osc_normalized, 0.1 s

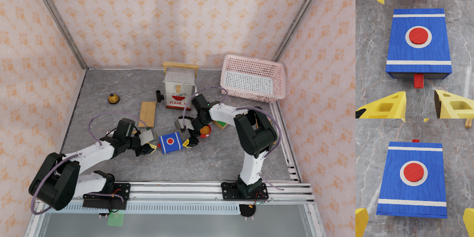R 250 -25 64, -24 70 -67, 95 32 -1, 93. L 204 110 63, 23 -71 -66, -95 -31 1, 27. Camera -165 -1 939, 50 -1 -86, 0 -100 1

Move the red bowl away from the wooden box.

[-0.001, 0.000, -0.005, 0.000, 0.000, 0.000, -1.00, 0.002, -0.001, 0.002, 0.000, 0.000, 0.000, 0.39]
